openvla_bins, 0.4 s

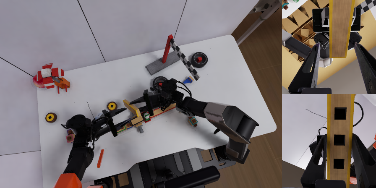R -37 56 682, -96 24 16, 28 90 34, 31. L -61 86 640, 86 -41 32, -30 -89 -34, 48. Camera 823, 0 -28 -96

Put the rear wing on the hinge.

128 128 128 128 128 128 0 128 128 128 128 128 128 131
